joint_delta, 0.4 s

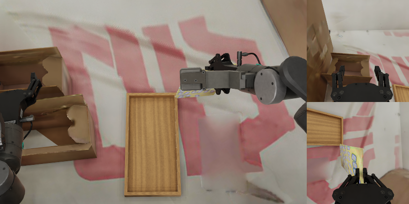R joints 10 35 -23 -111 -44 35 58, 476 -204 257, 62 16 -77, 78 -21 59, 9. L joints 1 10 1 -101 -11 27 -7, 565 216 307, 94 -17 -30, -16 -99 4, 72. Camera 108 58 1034, 39 -13 -91, -32 -95 0

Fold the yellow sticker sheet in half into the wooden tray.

R562436424531446551516491
